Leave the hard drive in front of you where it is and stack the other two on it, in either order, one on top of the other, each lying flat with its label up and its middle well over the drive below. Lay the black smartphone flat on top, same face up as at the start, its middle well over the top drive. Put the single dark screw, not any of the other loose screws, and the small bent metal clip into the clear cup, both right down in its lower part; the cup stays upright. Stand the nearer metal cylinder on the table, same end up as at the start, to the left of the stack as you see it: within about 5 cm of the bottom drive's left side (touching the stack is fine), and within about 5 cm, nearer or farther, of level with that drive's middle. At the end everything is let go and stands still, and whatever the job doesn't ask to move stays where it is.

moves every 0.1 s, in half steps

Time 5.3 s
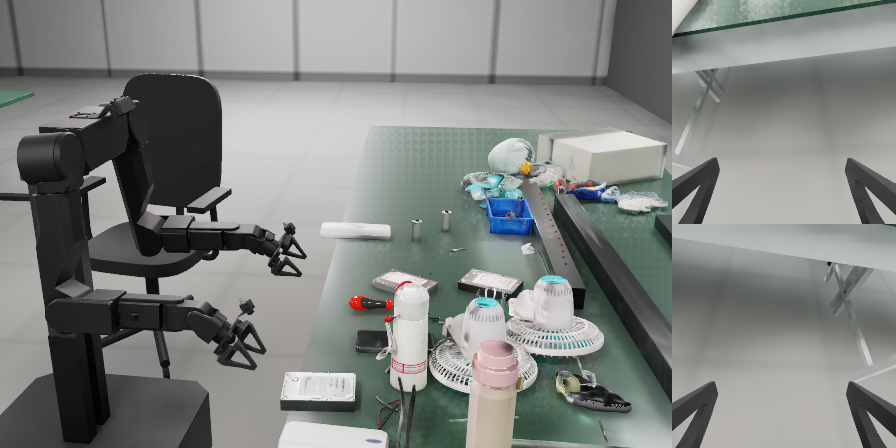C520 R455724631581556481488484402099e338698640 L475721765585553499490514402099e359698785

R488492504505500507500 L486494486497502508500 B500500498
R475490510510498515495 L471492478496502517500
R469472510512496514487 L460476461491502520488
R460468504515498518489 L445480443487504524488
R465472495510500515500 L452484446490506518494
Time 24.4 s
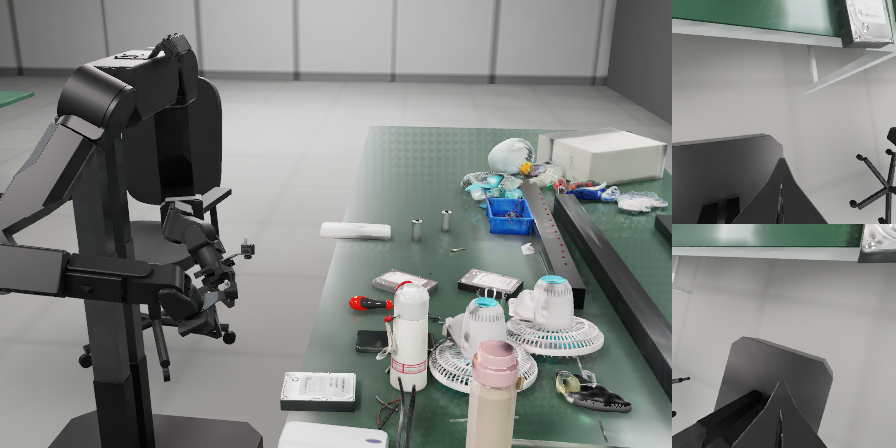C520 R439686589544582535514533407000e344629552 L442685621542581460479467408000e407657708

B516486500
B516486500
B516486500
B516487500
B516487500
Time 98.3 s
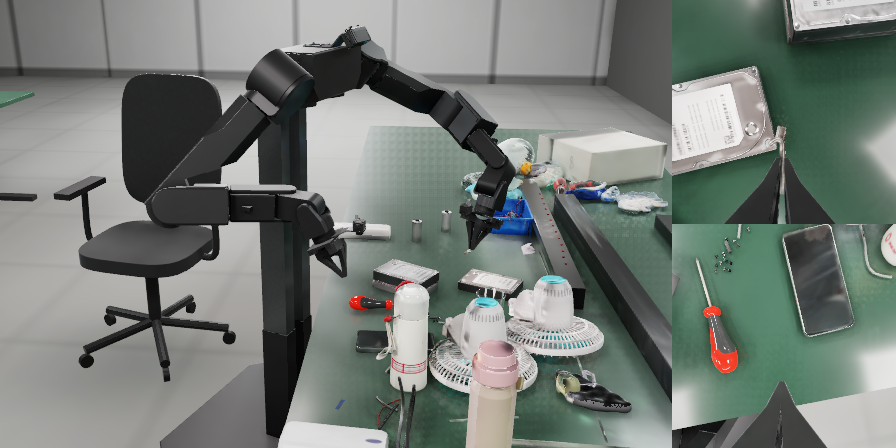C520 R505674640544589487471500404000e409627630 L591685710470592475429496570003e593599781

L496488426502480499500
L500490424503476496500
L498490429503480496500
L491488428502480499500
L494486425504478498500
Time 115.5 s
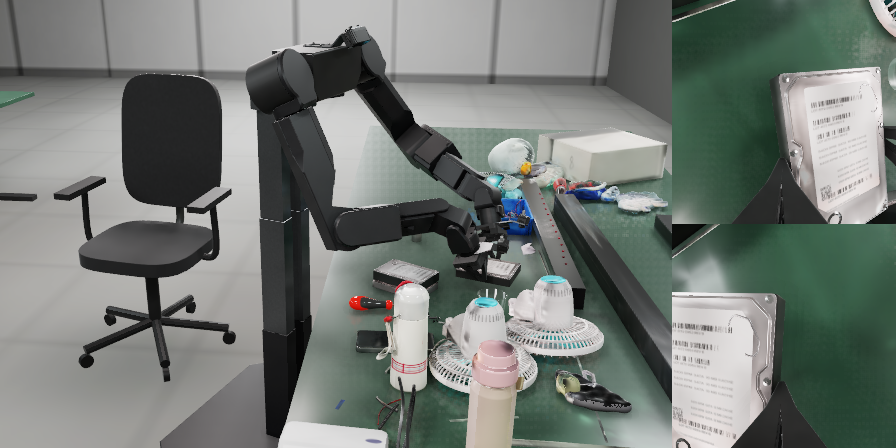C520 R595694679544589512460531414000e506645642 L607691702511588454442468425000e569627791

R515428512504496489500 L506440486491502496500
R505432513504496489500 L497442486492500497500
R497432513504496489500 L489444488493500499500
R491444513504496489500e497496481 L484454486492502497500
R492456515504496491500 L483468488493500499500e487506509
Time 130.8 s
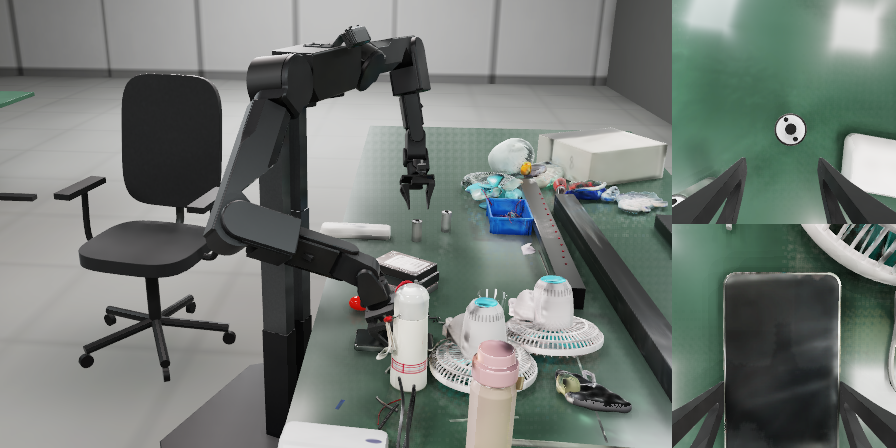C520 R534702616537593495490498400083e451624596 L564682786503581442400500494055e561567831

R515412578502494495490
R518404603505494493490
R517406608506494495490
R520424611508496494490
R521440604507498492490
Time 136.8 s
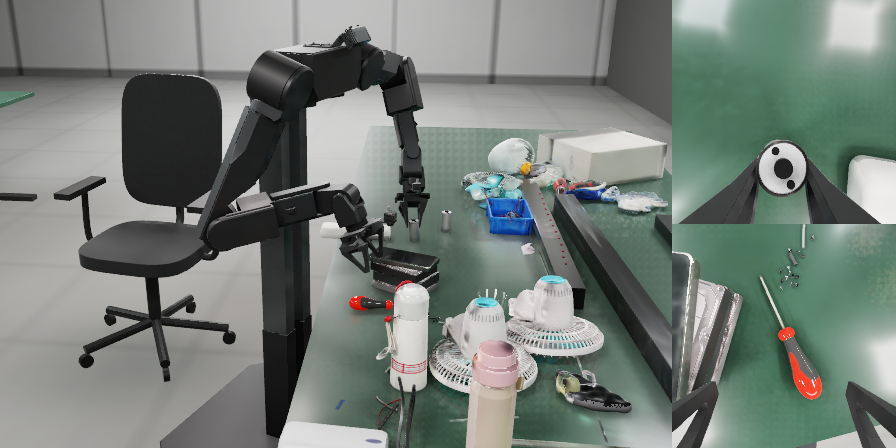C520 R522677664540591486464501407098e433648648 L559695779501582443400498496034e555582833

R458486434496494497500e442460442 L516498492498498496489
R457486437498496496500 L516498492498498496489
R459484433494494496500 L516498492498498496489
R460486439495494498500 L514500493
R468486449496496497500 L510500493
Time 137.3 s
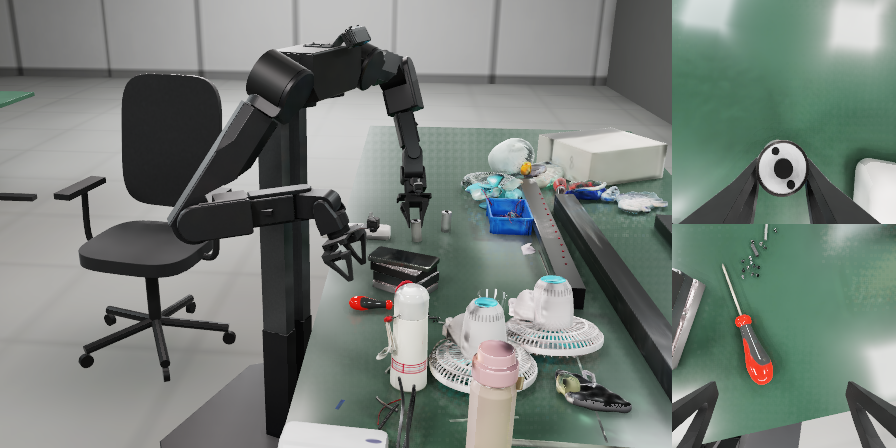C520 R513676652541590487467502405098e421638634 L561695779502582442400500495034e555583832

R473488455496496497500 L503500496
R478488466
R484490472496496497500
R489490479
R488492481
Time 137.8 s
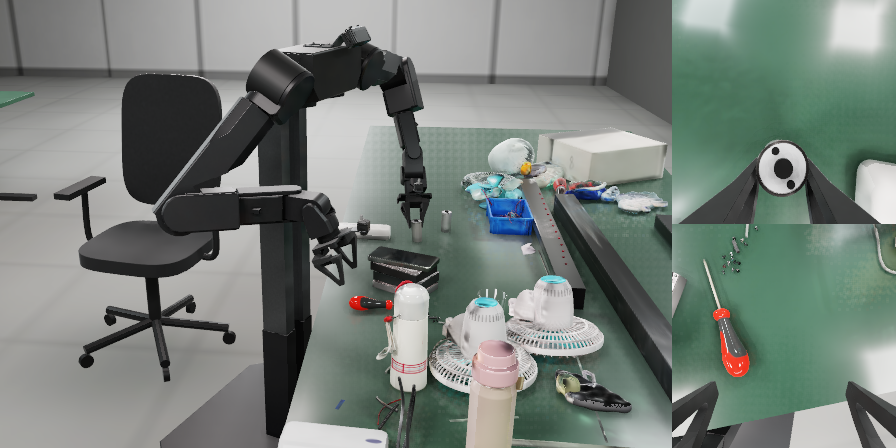C520 R507675643543589487469501405098e415629626 L561695779503582442400500495034e555583832

R492492484
R491492487
R492492484499496498500
R492492484
R495492487
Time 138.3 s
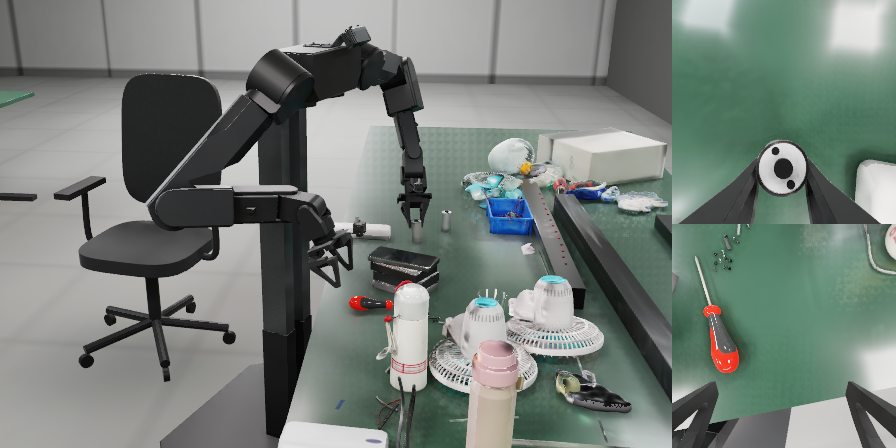C520 R505675640543589487470501405098e412625622 L561695779503582442400500495034e555583832

R499492494
R500494500
R502494499
R500494500
R501494497
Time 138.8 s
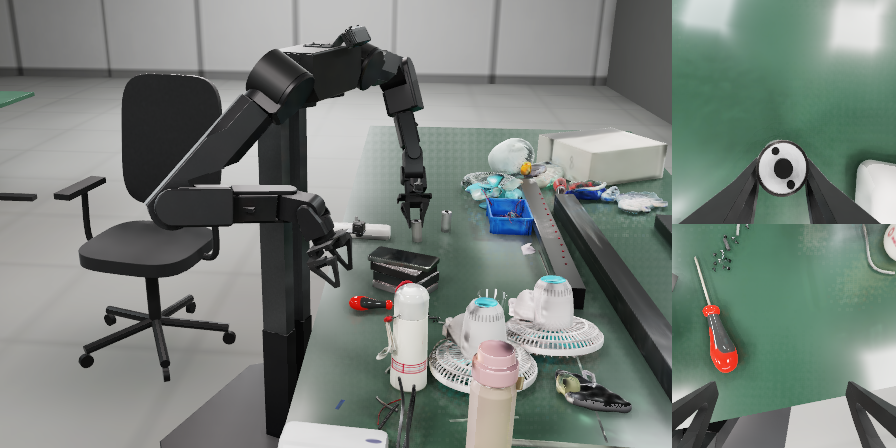C520 R505675640543589487470501405098e412625622 L561695779503582442400500495034e555583832

R501494497
hold
hold
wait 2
L500478500
L500456500
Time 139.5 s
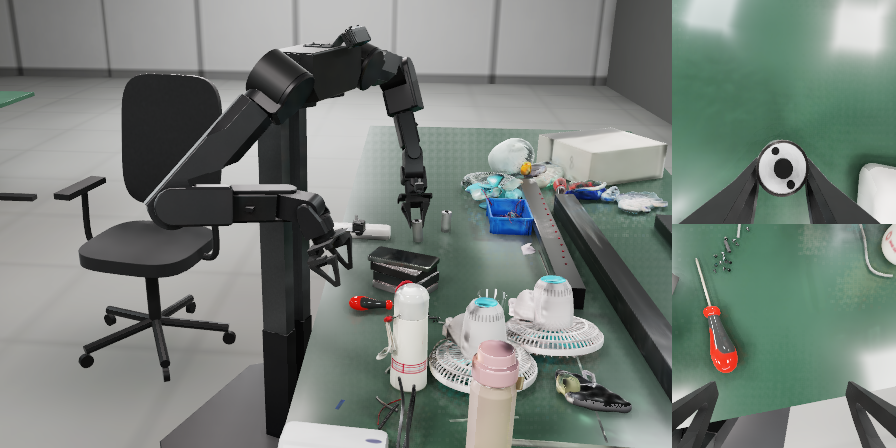C520 R505674640544589487471501404098e412625621 L562694777504581441400500493034e555582832

L495432489498504501490
L494420488503508501490
L490446458503514501490
L484474432499518503490
L490490422496516500490
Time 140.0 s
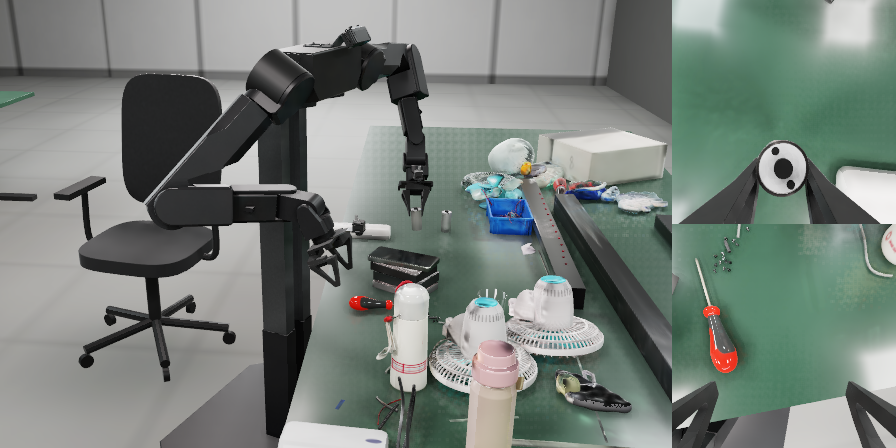C520 R505674640544589487471501404098e412624621 L560683771498583444400499502034e558574832

L496492412492514497490
L493494416495516498490
L494494418495516498490
L497492414495514498490
L496494417496516497490
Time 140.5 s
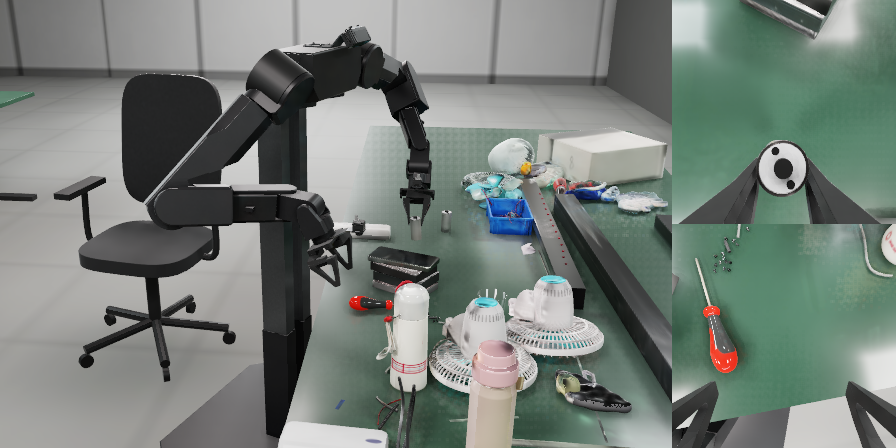C520 R505674640544589487471501404098e412624621 L558684752491583445401499516034e556587831

L496492417495516498490
L494494418495514498490
L492496419496516500490
L489496420496516500490
L490498422496516500490
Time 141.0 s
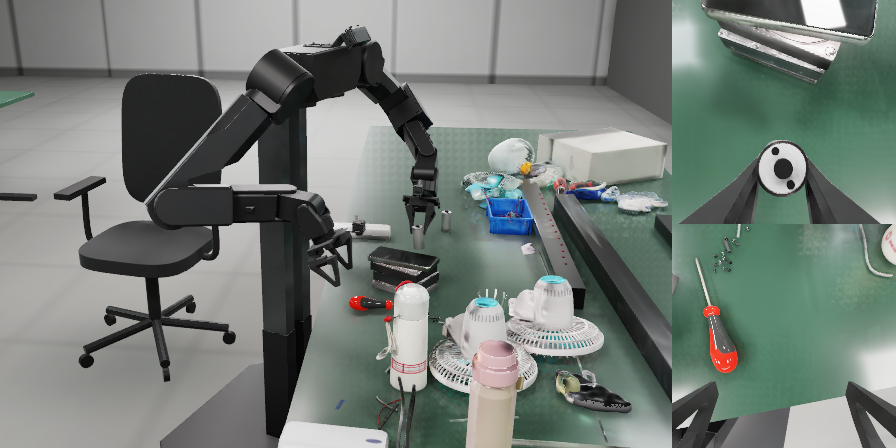C520 R505674640544589487471501404098e412624621 L557683733484582445404501528034e557603824

L485500427498516501490
L489502425498514501490
L486512433498514501490
L488522445500510500490
L491526460503508501490e501546462
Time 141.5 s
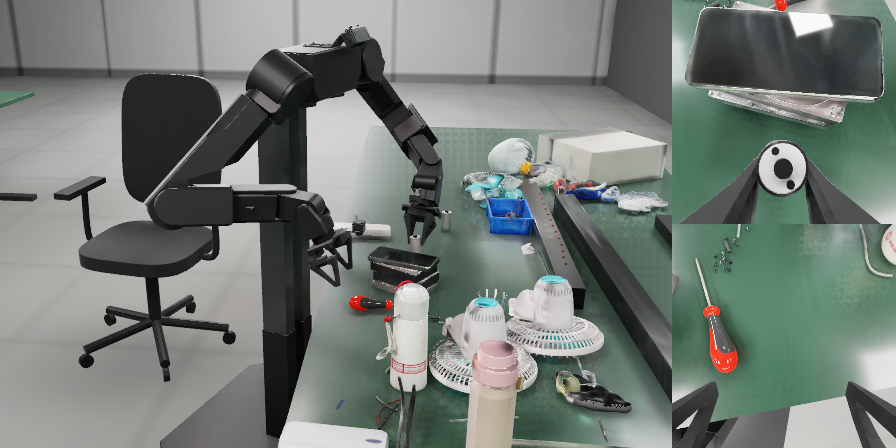C520 R505674640544589487471501404098e412624621 L553685716478581446408501539034e559616813

L490528476
L495530487
L496528497
L494524501
L492520497
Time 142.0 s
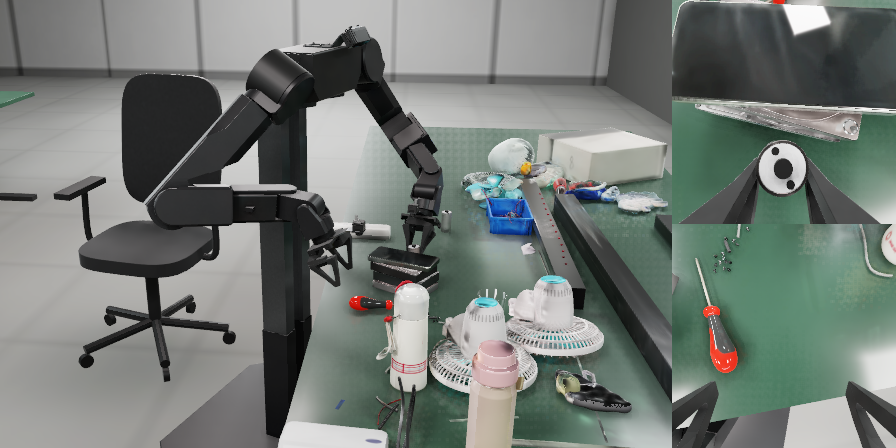C520 R505674640544589487471501404098e412624621 L553690713478581446409502541034e558622809

L491520500
L489522501
L490520503
L490518503
L492516506
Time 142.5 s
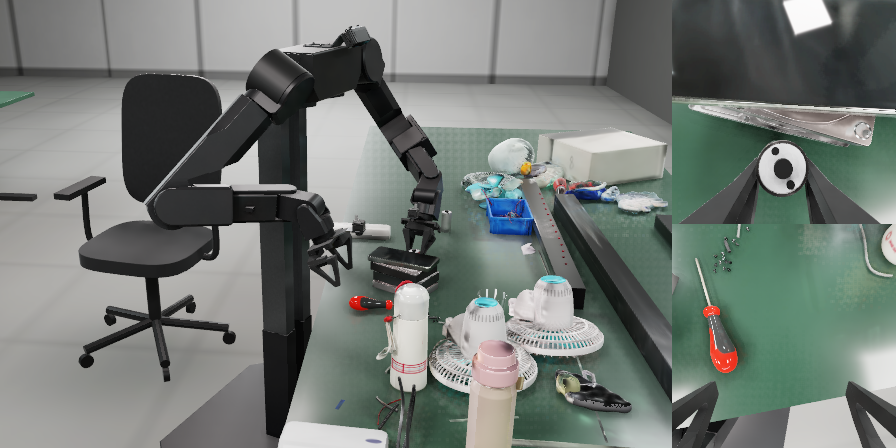C520 R505674640544589487471501404098e412624621 L553693712478581446408502540034e558623808

L491512505501502502517
L489510505501502502517
L489508505503502501513
L489508505
L489508505
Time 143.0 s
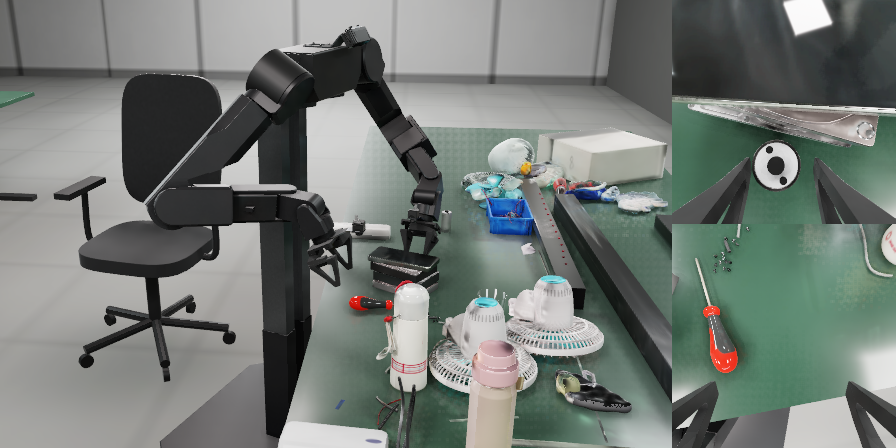C520 R505674640544589487471501404098e412624621 L553693712478581446409502540049e558623807

L489508505
L494506505
L496504504
L496502502
L496502502
L496502502
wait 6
L505484511
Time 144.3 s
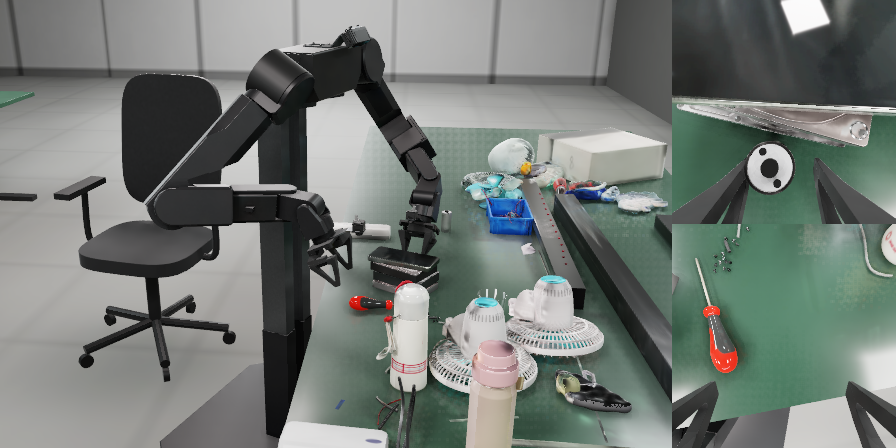C520 R505674640544589487471501404098e412624621 L552694712477582447409501541049e558623808

L508470521
L515452530
L523442542
L533426548
L532414546
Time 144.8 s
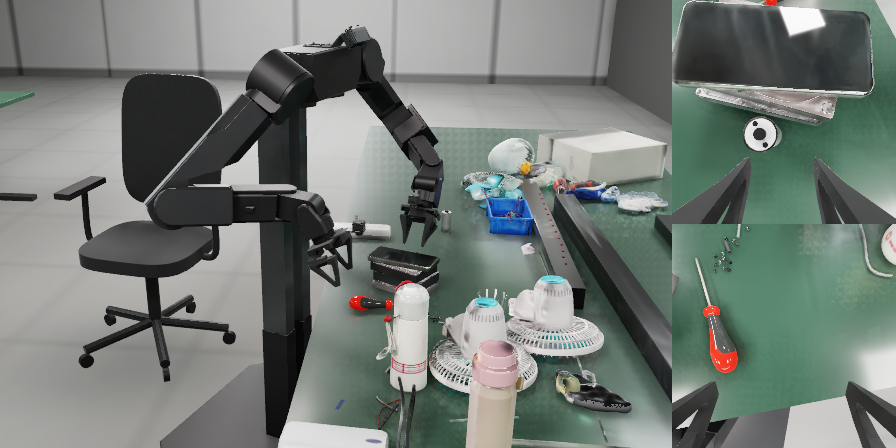C520 R505674640544589487471501404098e412624621 L553683719475581447409499541049e559614814

L531408547
L531406545
L527422536
L526438529499500494500
L517460512
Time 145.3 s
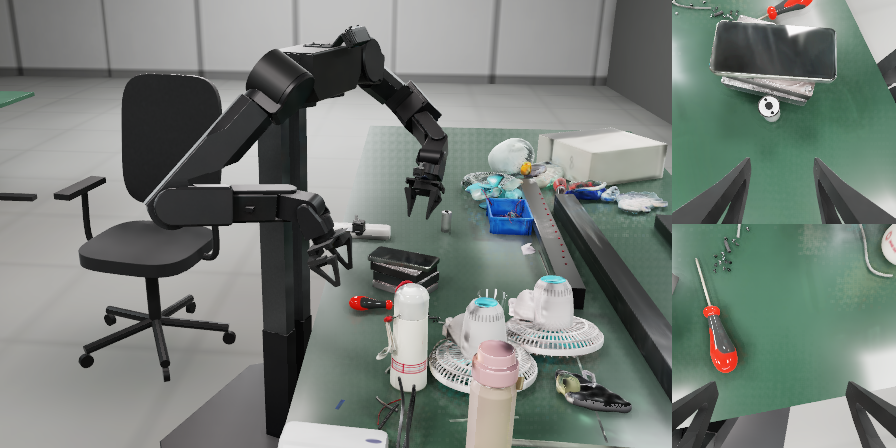C520 R505674640544589487471501404098e412624621 L556668728475581448409498541049e561599823

L516476505
L513484498
L515486499
L513486500
L515486499
L513488500
L509492500
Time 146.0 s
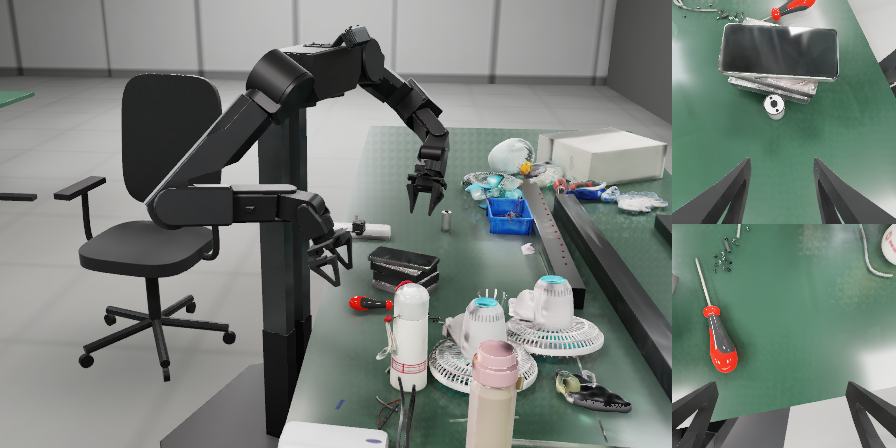C520 R505674640544589487471501404098e412624621 L558666729477582447409500541049e561597824

L503496501
hold
hold
hold
hold
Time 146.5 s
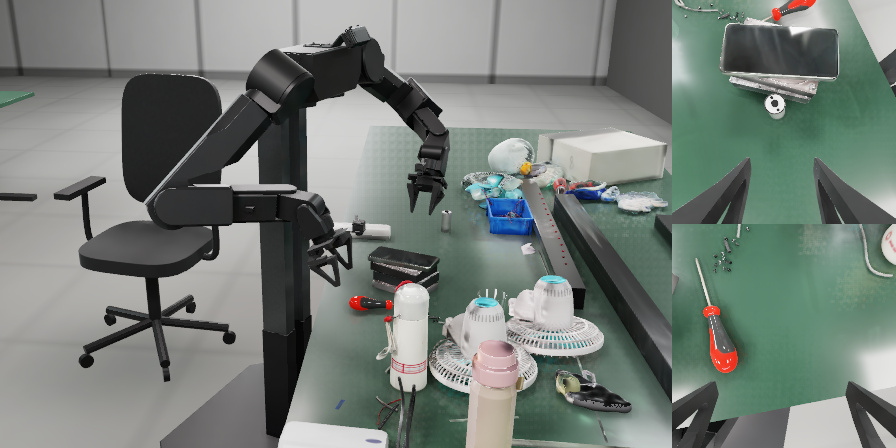C520 R505674640544589487471501404098e412624621 L558666729477582447409500541049e561597824

hold
hold
hold
hold
hold
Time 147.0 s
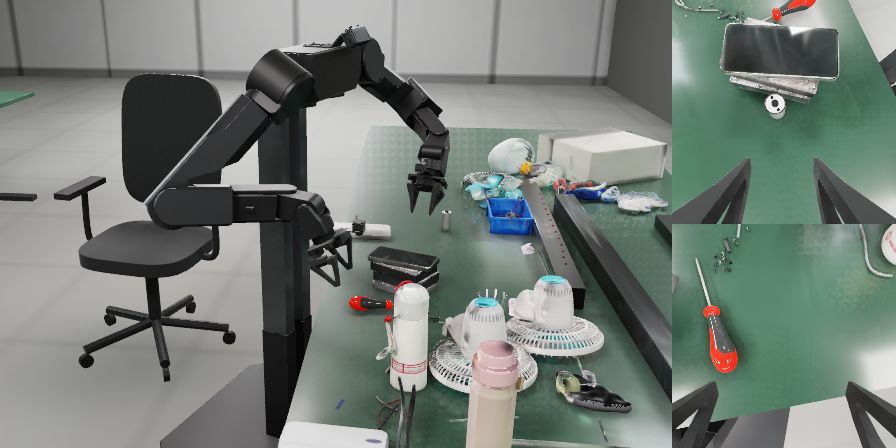C520 R505674640544589487471501404098e412624621 L558666729477582447409500541049e561597824

hold
hold
hold
hold
hold
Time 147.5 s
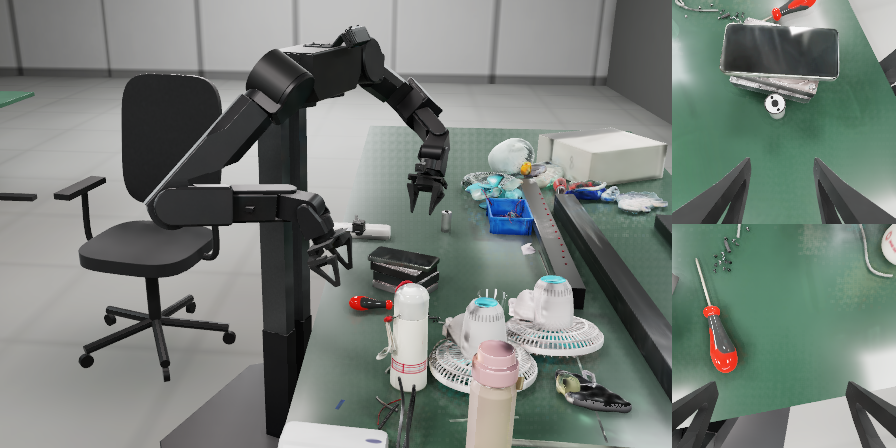C520 R505674640544589487471501404098e412624621 L558666729477582447409500541049e561597824

done
